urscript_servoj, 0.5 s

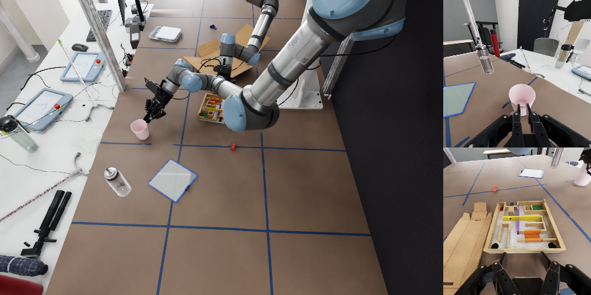R joints 24 -48 68 -30 106 5, 414 62 13, 11 58 -81, 98 -18 0, 79. L joints -41 -141 -59 -95 -64 -104, 764 309 91, 58 57 -58, 70 -71 0, 18. Camera 372 1111 1020, 2 -57 -82, -100 -3 -1
servoj([0.4175, -0.8368, 1.1805, -0.5174, 1.8555, 0.0904]) # right
rq_move(24) # right
servoj([-0.7230, -2.4652, -1.0285, -1.6662, -1.1240, -1.8114]) # left
rq_move(204) # left

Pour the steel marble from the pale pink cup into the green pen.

rq_move(23) # right
servoj([-0.7225, -2.4671, -1.0279, -1.6618, -1.1239, -1.8120]) # left
rq_move(87) # left
